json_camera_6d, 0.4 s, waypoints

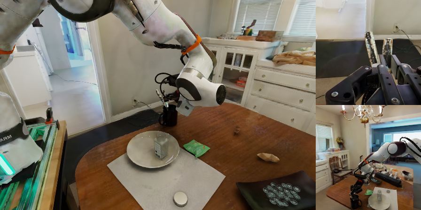R 43 -47 823, -51 -4 86, 83 -26 49, 15. Camera 485, -2 -89 -46
{"arm": {"position": [0.043, -0.047, 0.823], "rotation": [-0.205, -0.963, -0.173, 0.833, -0.264, 0.486], "gripper": 0.015}}

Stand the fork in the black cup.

{"arm": {"position": [0.042, -0.048, 0.821], "rotation": [-0.202, -0.964, -0.172, 0.837, -0.261, 0.481], "gripper": 0.036}}
